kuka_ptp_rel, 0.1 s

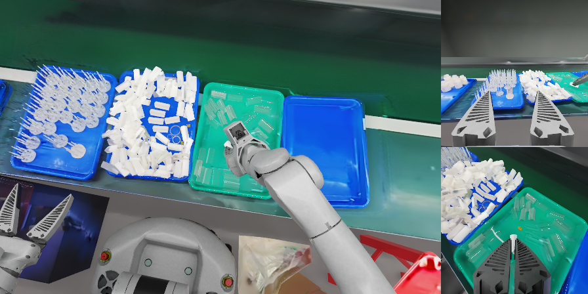R joints 11 -57 -69 -103 72 -65 2, 567 -163 46, 30 29 -91, 69 -72 0, 9. L joints 127 -3 -8 -163 -6 18 -5, 341 257 172, 93 -1 -37, 0 -100 1, 119. Camera 354 -165 947, 23 4 -97, 19 -98 1

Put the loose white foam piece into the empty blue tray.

R: PTP_REL {A1 1.03, A2 -0.37, A3 0.54, A4 -0.12, A5 0.63, A6 -1.21, A7 0.20}
R: GRIP(0.0)
